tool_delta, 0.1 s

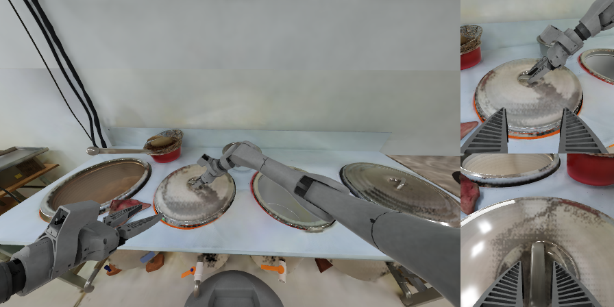R -194 552 535, -65 72 22, 33 1 94, 43. L -276 409 259, 30 53 79, 93 0 -36, 84. Base. Camera 605, 0 55 84, 100 0 0

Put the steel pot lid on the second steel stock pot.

R503498499500501499501 L500500500500500500502 B500500500
